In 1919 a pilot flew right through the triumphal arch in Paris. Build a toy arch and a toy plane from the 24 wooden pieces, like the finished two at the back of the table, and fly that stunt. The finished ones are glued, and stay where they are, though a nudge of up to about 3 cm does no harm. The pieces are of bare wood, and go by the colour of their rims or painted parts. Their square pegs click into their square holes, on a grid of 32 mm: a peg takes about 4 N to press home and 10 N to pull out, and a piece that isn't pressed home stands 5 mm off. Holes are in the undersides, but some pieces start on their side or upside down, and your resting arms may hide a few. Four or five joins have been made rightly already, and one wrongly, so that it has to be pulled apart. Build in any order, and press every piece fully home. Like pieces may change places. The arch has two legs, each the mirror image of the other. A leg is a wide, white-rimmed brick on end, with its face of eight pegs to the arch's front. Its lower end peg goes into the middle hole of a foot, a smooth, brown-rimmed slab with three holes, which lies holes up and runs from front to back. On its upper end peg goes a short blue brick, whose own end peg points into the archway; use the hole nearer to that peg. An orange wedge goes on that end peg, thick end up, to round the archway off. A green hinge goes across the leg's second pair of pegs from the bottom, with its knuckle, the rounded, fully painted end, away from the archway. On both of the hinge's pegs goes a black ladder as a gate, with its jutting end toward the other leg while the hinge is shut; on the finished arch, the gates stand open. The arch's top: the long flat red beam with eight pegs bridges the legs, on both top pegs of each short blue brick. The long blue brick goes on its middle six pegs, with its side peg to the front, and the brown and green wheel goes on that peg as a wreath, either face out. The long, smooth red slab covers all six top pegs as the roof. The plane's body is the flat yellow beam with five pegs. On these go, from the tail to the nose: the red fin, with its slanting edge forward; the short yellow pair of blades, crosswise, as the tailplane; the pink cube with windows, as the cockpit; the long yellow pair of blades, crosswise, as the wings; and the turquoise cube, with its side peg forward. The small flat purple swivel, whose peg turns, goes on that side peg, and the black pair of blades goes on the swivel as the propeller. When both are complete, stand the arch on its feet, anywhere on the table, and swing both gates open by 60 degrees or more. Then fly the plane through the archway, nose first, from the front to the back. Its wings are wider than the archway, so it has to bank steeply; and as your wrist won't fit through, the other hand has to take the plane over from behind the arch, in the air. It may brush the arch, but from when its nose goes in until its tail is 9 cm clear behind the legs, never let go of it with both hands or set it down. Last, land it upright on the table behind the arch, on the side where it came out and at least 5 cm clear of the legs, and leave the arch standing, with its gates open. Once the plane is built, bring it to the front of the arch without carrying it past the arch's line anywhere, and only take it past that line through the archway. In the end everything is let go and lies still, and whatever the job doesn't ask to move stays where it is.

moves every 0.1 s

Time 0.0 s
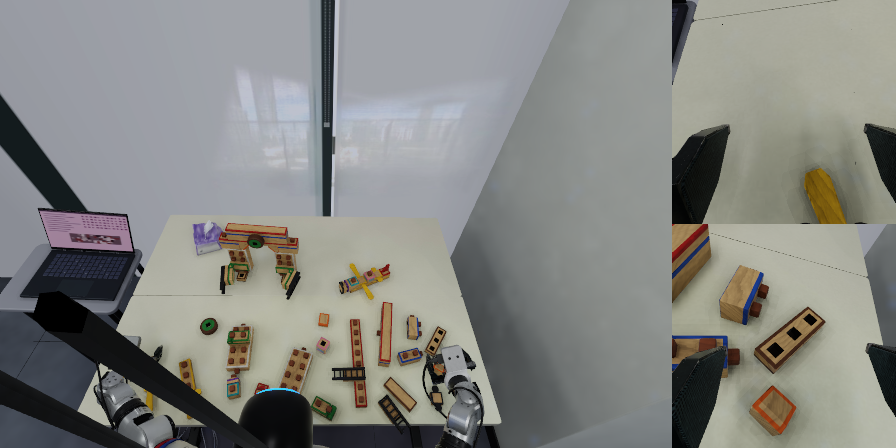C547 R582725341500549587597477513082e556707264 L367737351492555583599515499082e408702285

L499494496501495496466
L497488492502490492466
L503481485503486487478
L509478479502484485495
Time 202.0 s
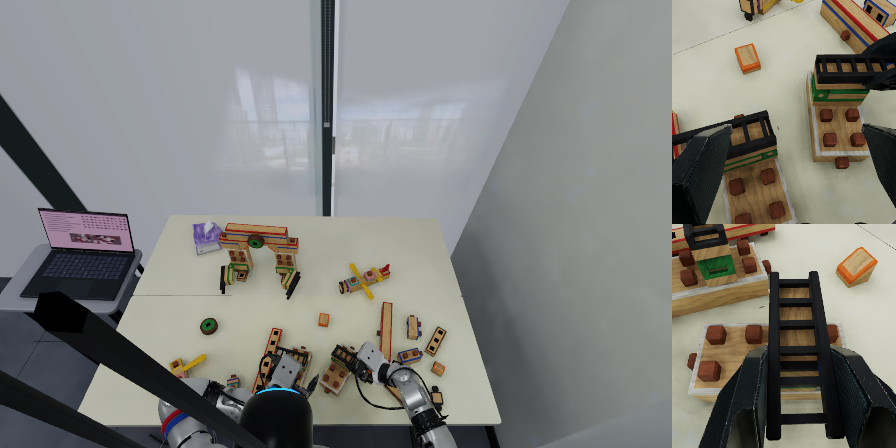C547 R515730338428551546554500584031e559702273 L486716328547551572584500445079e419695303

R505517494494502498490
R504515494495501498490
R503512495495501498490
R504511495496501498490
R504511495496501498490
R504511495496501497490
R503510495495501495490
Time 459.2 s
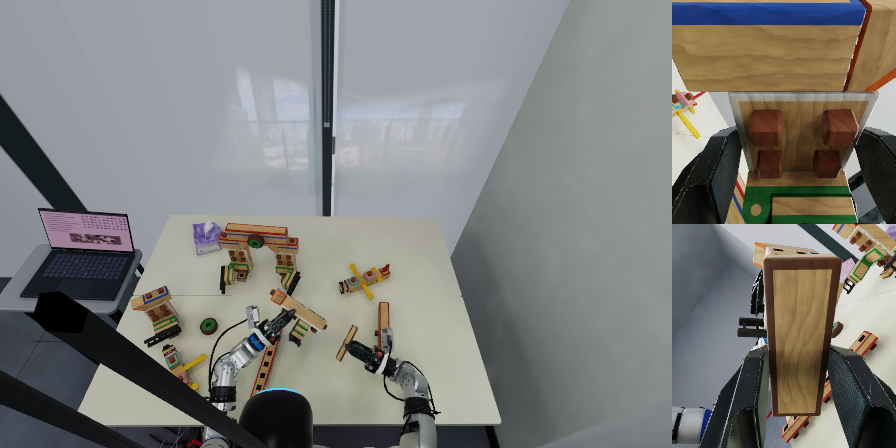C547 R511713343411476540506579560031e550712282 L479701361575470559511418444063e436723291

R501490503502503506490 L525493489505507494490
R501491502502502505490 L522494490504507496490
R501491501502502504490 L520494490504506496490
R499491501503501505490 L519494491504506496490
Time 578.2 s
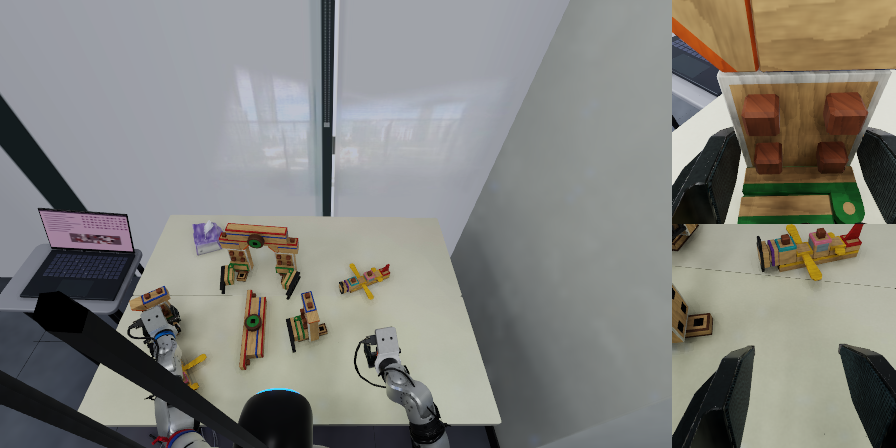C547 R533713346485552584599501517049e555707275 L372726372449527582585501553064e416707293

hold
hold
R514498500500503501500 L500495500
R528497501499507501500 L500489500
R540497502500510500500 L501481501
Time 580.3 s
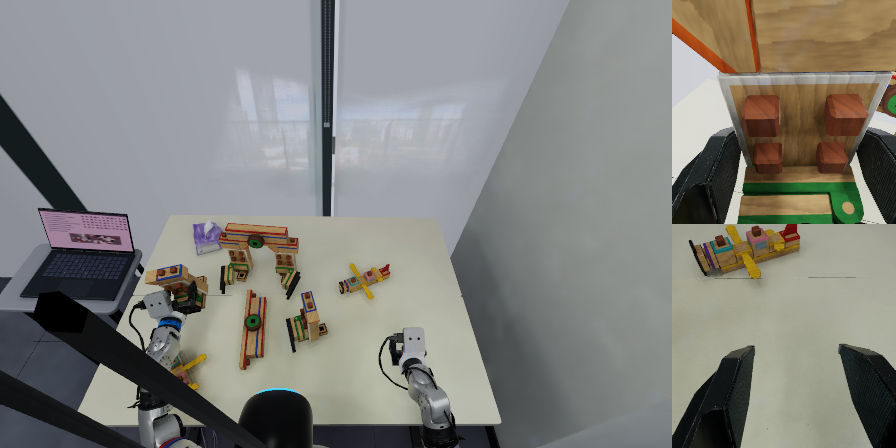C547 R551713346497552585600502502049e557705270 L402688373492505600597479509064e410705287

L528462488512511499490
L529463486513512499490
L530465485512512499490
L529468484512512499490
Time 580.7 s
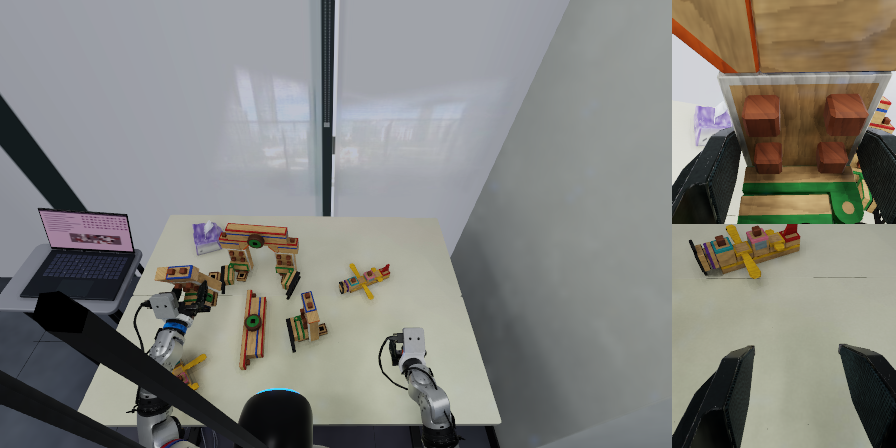C547 R551713346497552585600502502049e557705270 L414679369508496600597479491064e410706286

L531470482511513499490
L531472481511513500490
L531472480511513500490
L531474479510513499490
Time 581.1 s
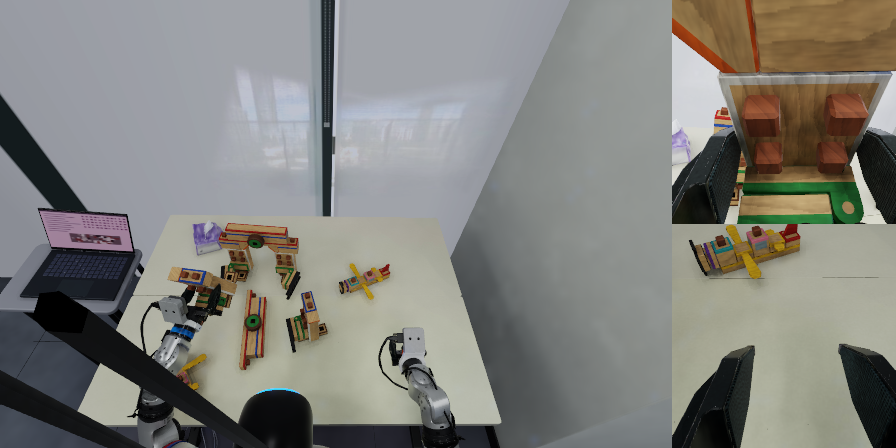C547 R551713346497552585600501502049e557705270 L425673364523488597595481476064e410706285

L532477478509513499490
L532480477509513499490
L532482476509513500490
L532484476509513500490
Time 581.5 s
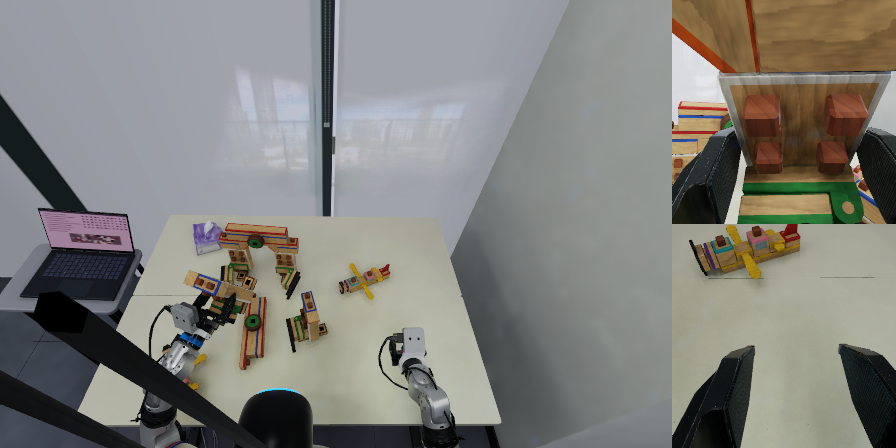C547 R551713346497552585600502502049e557705270 L439669356541481589589485457064e411708285

L531485476508513500490
L531488475507514499490
L531490475506514499490
L531492475506514499490
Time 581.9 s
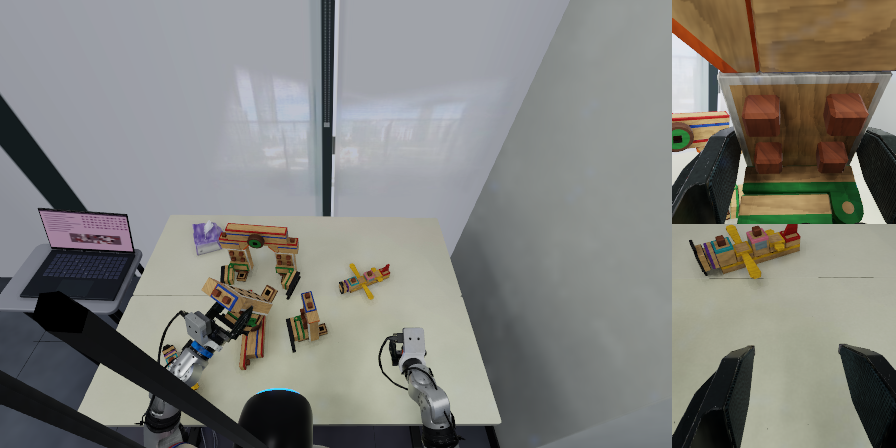C547 R551713346497552585600502502049e557705270 L452667348556477580580489441064e412709285

L531494475505514499490
L533497475504514499490
L532498476504514498490
L533500478503514498490
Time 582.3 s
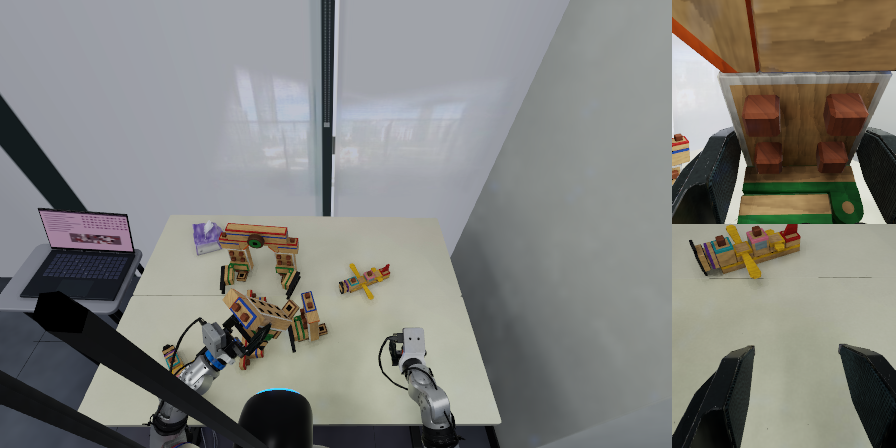C547 R551713346497552585600502502049e557705270 L464668339570476567568493427064e414711286

L533501480502514498490
L534502481501514498490
L534506486499513498490
L535510491497512498490
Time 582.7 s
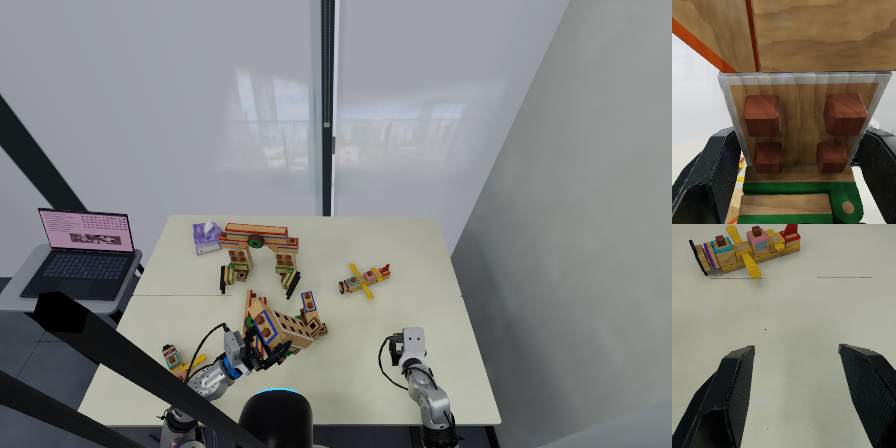C547 R551713346497552585600502502049e557705270 L478671332581476553553492415064e417714288

L535512495497510498490
L522507498498506498490
L521510502497504500490
L523513505497503502490
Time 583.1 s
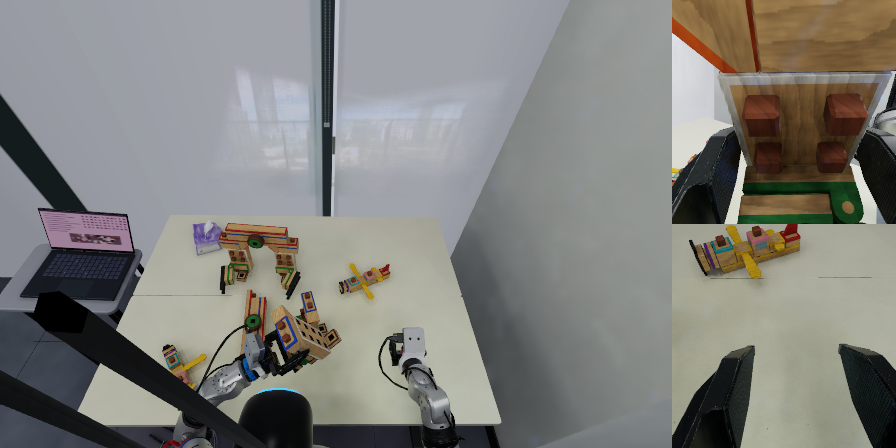C547 R551713346497552585600502502049e557705270 L487675330586479546545490411064e422716291

L531519507495504503490
L520514507496501503490
L519516507496500504490
L520520508497500505490
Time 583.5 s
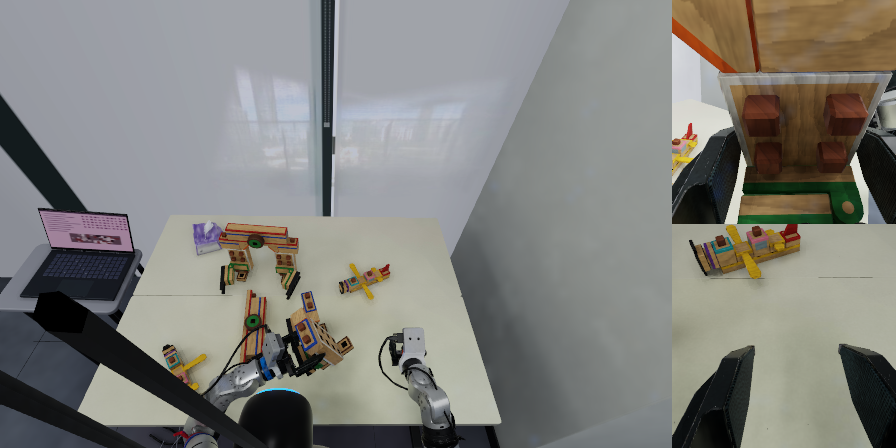C547 R551713346497552585600502502049e557705270 L497683330590488543541487410064e427717294

L526526509496500507490
L518517507498500505490
L517518506499499506490
L518522507499499507490
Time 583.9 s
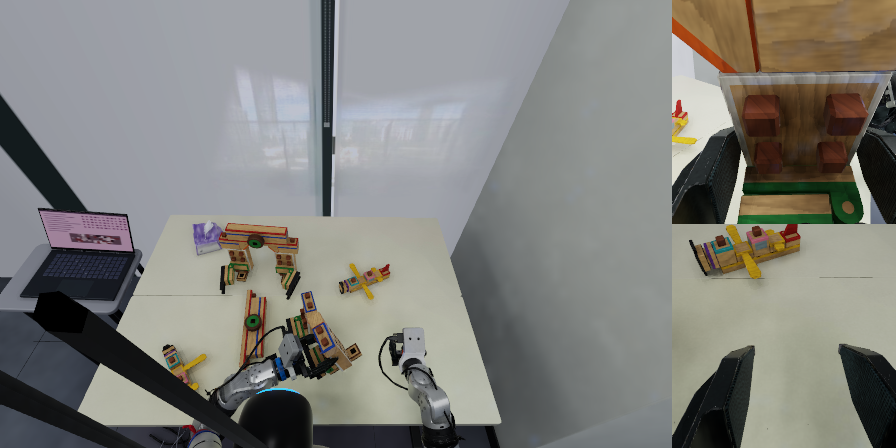C547 R551713346497552585600502502049e557705270 L504693331591499541541488410064e430718295

L522529507499499509490
L515518506500499506490
L513519505501499507490
L514523505502498508490
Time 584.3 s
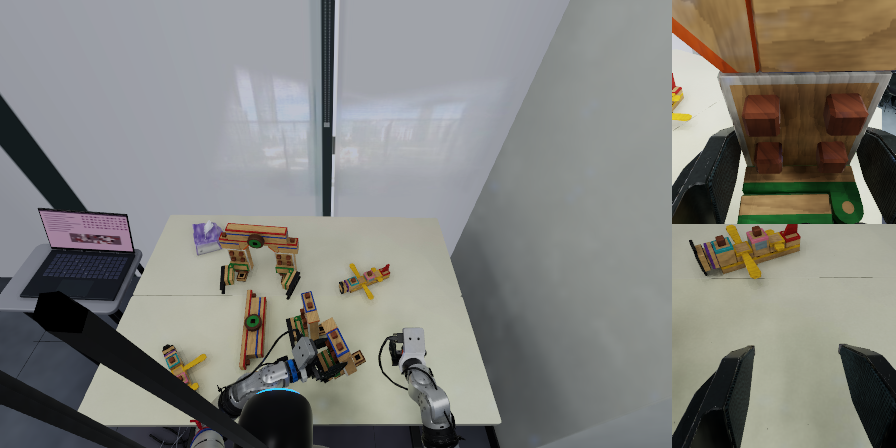C547 R551713346497552585600502502049e557705270 L510703332591511541542491410064e433719296

L517528504502498510490
L512519504502498507490
L509514503503499505490
L506513503503499504490
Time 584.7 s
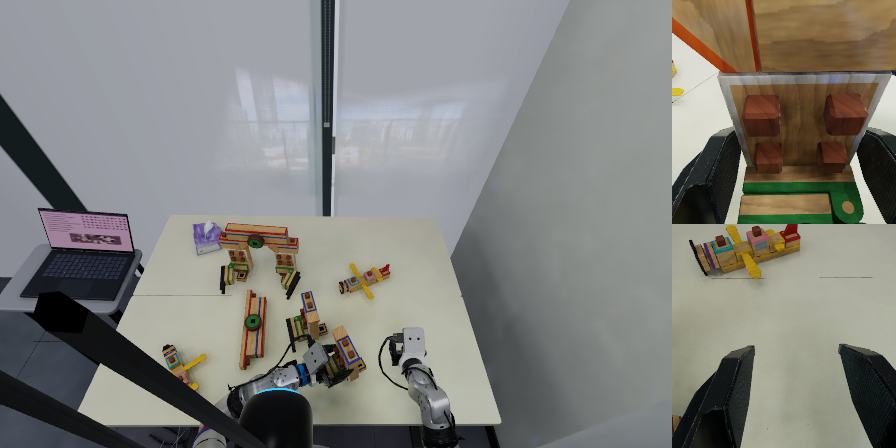C547 R551713346497552585600502502049e557705270 L513712332589521540542496409064e435719297

L507511503503499503490
L506507503503499501490
L505504502503499501490
L504501503
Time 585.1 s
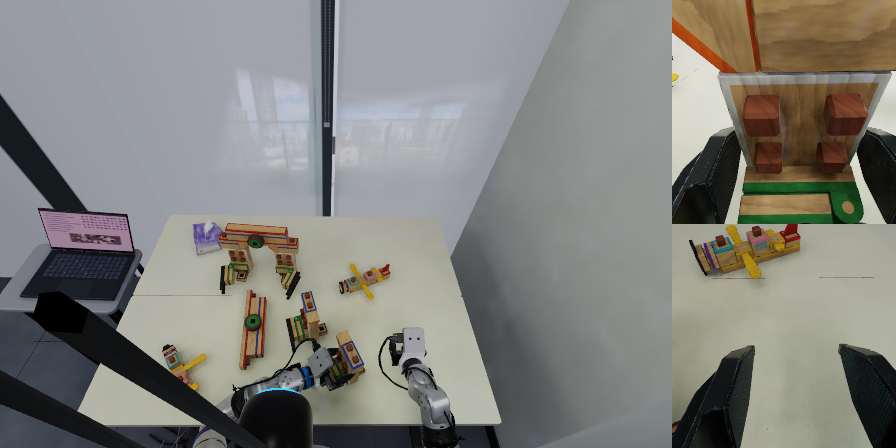C547 R551713346497552585600502502049e557705270 L515719332587528540542500409064e436719296

L504500503502499499490
L504499503502499499490
L504499503502499499490
L505499503503499499490
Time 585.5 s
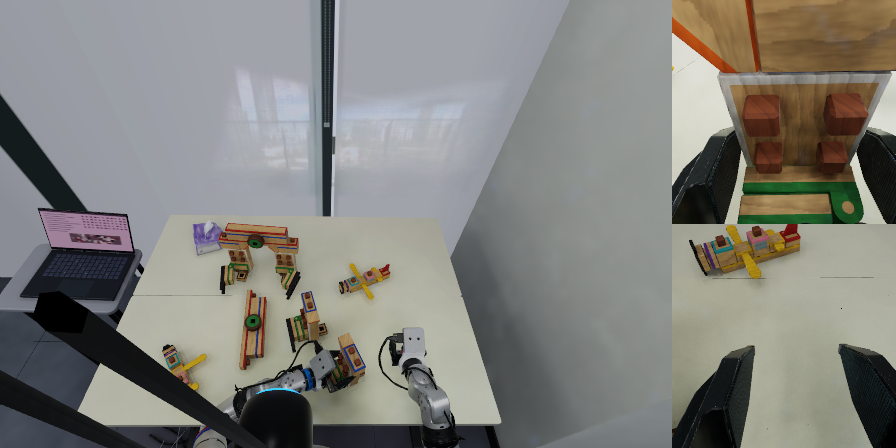C547 R551713346497552585600502502049e557705270 L515723331586530540542502409064e436719296

L504496503503499498490
L503492503503499497490
L502490504502499497490
L502489504502499496490
L502489504502499496490
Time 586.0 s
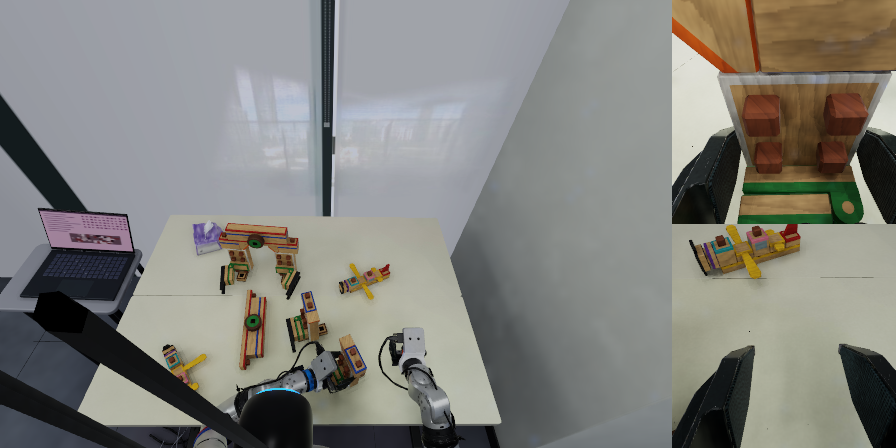C547 R551713346497552585600502502049e557705270 L516724331586531540541503409064e436720296

L502489504502499496490
L501491504502499497490
L501494503
L500497502
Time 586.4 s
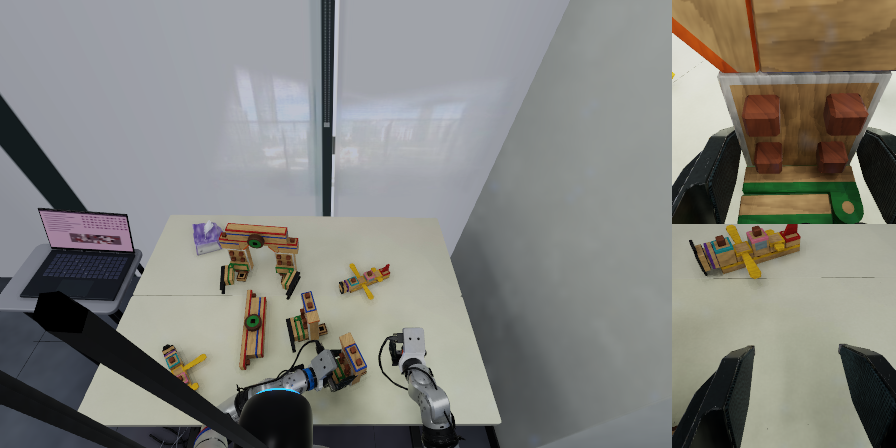C547 R551713346497552585600502502049e557705270 L516722332587528541542503409064e437719297

hold
hold
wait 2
L500505500
L500509499499500501490
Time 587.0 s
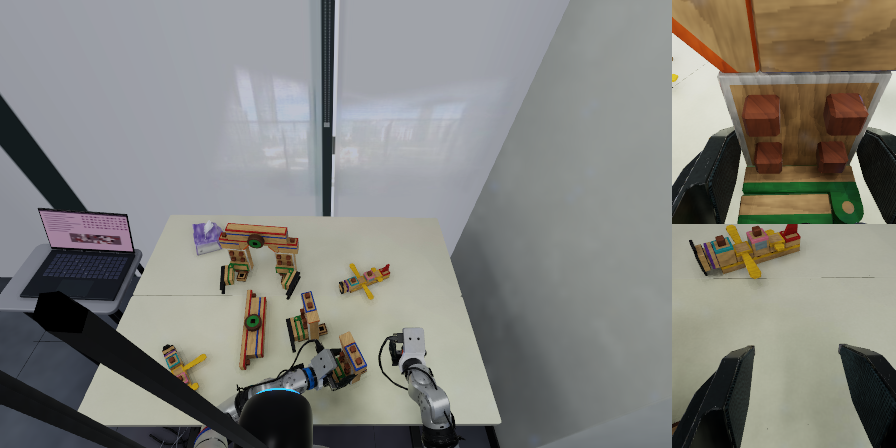C547 R551713346497552585600502502049e557705270 L516721333587527542542503410064e437720296

L500511498
L499513497498500502490
L499509498
L500509498
